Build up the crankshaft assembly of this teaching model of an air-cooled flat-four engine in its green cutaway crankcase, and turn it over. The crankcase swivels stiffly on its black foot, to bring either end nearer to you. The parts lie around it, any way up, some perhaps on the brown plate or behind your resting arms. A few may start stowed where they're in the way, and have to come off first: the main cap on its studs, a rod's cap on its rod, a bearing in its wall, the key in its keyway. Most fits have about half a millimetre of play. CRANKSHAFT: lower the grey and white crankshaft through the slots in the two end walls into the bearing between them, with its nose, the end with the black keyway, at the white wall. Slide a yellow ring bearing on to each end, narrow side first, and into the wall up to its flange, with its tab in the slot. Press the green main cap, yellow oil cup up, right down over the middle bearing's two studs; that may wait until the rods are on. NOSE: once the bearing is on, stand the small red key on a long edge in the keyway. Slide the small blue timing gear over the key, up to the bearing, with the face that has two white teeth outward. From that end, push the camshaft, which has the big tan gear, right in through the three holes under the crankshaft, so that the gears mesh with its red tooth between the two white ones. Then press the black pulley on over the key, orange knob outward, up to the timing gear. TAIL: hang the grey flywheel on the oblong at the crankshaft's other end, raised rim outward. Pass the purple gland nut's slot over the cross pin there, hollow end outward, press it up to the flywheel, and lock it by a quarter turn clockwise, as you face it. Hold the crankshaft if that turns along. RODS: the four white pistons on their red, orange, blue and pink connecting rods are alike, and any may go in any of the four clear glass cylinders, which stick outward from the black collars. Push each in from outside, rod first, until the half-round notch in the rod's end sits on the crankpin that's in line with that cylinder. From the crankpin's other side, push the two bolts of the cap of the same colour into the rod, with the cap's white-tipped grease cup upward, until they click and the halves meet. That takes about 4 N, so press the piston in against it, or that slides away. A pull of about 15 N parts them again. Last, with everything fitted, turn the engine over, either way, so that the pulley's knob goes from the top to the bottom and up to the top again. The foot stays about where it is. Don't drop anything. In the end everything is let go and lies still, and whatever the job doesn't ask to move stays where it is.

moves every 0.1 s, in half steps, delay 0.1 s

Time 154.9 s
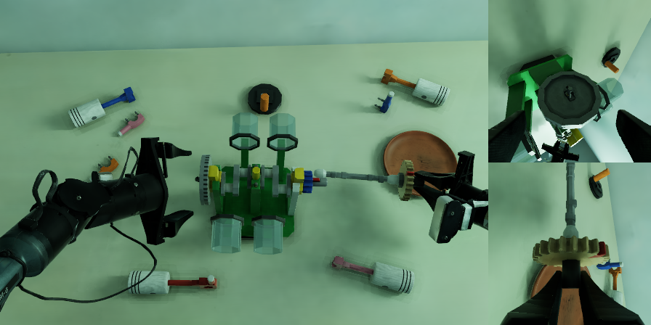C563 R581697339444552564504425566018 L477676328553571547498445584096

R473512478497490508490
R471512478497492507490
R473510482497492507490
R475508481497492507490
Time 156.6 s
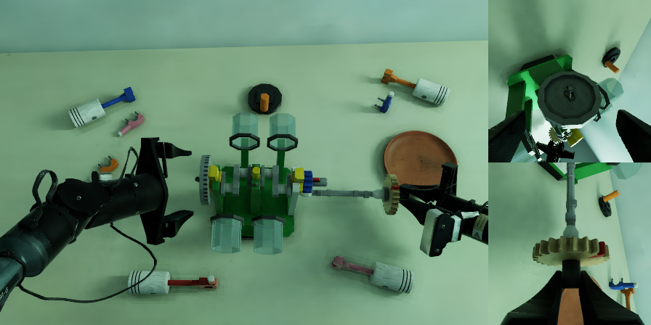C563 R575700333436551558503426568018 L477676328553571547498445584096

hold
R496500499
R492500499
R490500499
R490498501
R492498503
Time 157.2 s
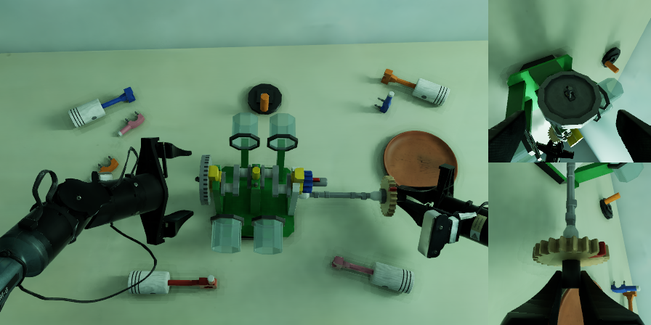C563 R573700333435551557503427568018 L477676328553571547498445584096

R495498505
R495498505
R497498505
R493498505
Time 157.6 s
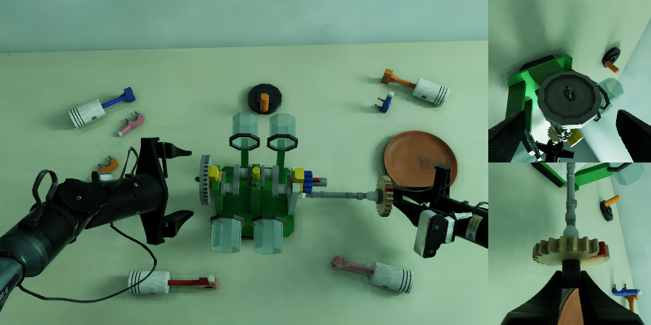C563 R571700333435550557504427569018 L477676328553571547498445584096

R488498504
R486498504
R484496504
R486496504505500495490
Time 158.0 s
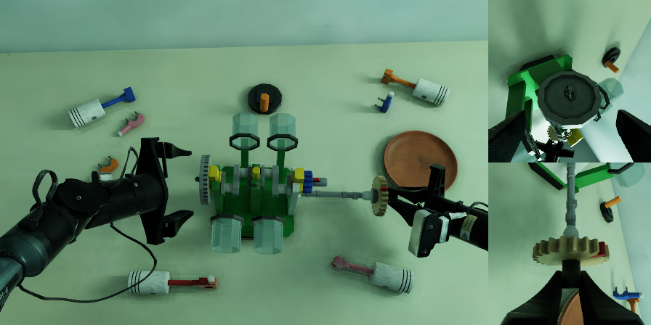C563 R569700333435550557504428569018 L477676328553571547498445584096

R486496504505500495490
R486496504505500495490
R488496504
R495496505
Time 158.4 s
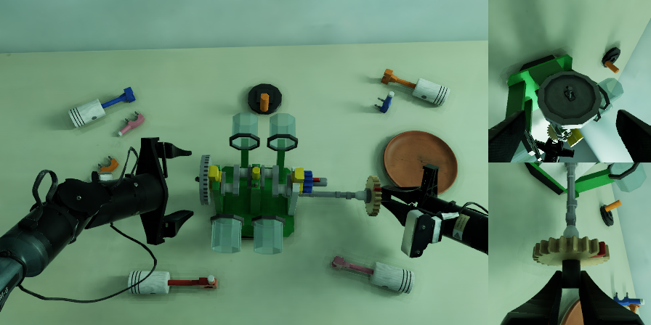C563 R566700333434550557504427568018 L477676328553571547498445584096

R501496504
R505494505
R507494505
R507496505
R507496505
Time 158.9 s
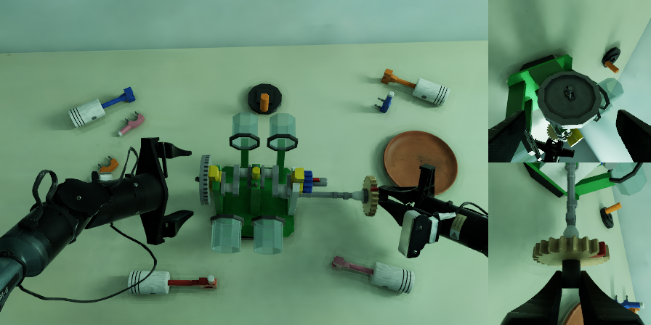C563 R565700333434550557503427568018 L477676328553571547498445584096

R505498503
R502498502
hold
hold
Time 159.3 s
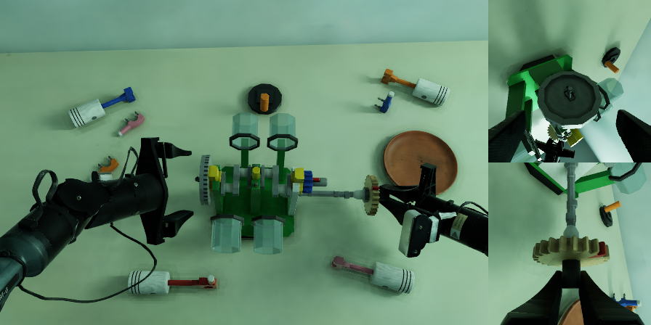C563 R566700333435550558502426567018 L477676328553571547498445584096

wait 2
R498500500
hold
R494500501
R494500501
R492500501
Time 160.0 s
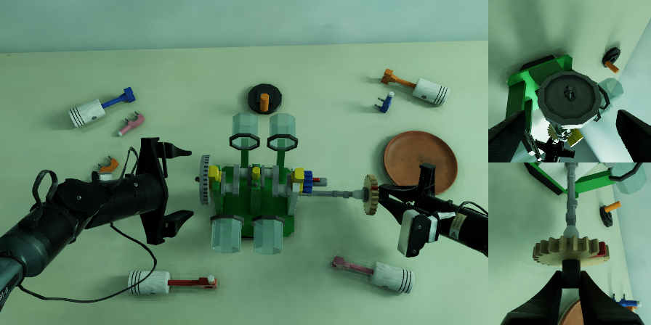C563 R565700333436550558502426567018 L477676328553571547498445584096

R490498501
R486498500
R484498500
R486500500
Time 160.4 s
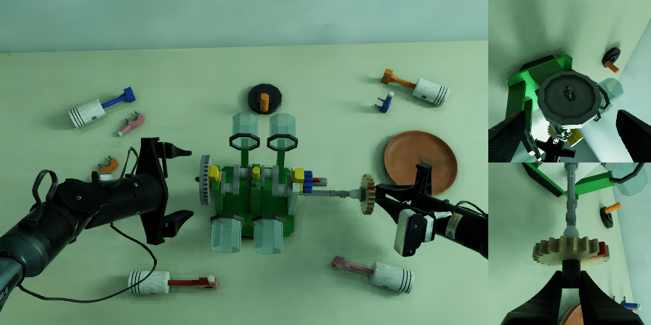C563 R563700334436551558502426567018 L477676328553571547498445584096

R484500500
R484500500
R484500500
R484498500
